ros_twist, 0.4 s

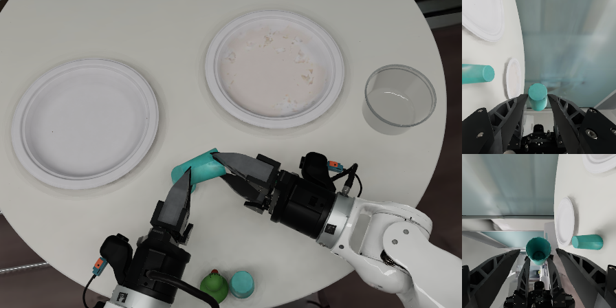R 384 -33 152, 70 72 0, 0 0 -100, 59. L 379 11 151, 80 -61 -1, 0 0 100, 33. Camera 168 20 750, 35 -12 -93, -31 -95 0

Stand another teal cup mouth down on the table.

right_twist: {linear: {x: -0.042, y: -0.081, z: -0.002}, angular: {x: -0.01, y: 0.00, z: 0.00}}
right_gripper: {position: 0.060}
left_twist: {linear: {x: 0.000, y: 0.000, z: 0.000}, angular: {x: 0.00, y: 0.00, z: 0.00}}
left_gripper: {position: 0.000}
